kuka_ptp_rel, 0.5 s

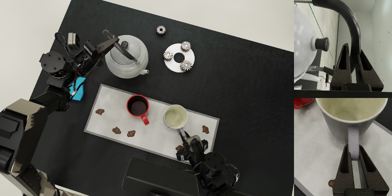R joints 42 88 -28 -51 -14 -17, 330 -92 77, 63 52 -58, 64 -77 0, 12. L joints -2 92 -64 -57 -28 -92, 535 225 267, 86 -51 -2, 2 -1 100, 11. Camera 285 39 810, 19 6 -98, 29 -96 0

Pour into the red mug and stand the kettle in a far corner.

R: GRIP(0.4)
L: PTP_REL {A1 -13.96, A2 -5.46, A3 5.87, A4 2.12, A5 11.15, A6 7.07}
L: GRIP(0.0)
